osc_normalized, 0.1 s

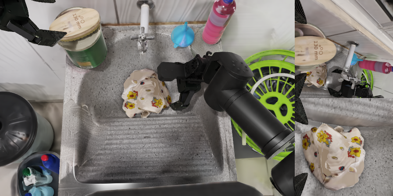R 430 -65 -114, -3 41 -91, 100 6 0, 95. L 536 206 204, 24 -65 -72, -94 -35 0, 95. Camera 153 11 822, 27 -1 -96, -2 -100 0

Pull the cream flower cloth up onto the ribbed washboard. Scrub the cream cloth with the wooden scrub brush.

[-0.003, 0.005, -0.011, -0.004, 0.003, 0.004, -1.00, -0.005, -0.008, -0.013, 0.000, 0.000, 0.000, -1.00]
